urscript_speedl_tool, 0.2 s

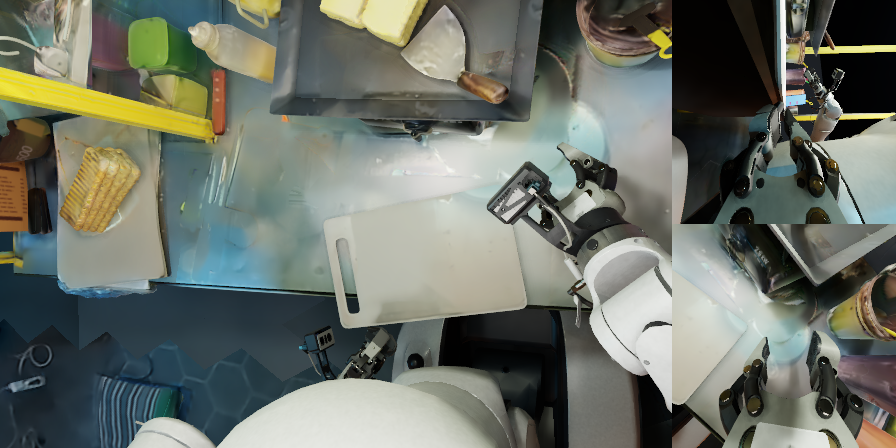R -47 748 65, -43 61 67, 68 -27 68, 55. L -333 861 -211, 55 0 83, 0 -100 0, 0. Camera 865, -44 90 -1, 90 44 0

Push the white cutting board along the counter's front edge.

speedl(in_tool([0.000, 0.000, 0.000, 0.00, 0.00, 0.00]), a=5) # right
rq_move(136) # right
speedl(in_tool([0.000, 0.000, 0.000, 0.00, 0.01, 0.00]), a=5) # left
rq_move(255) # left
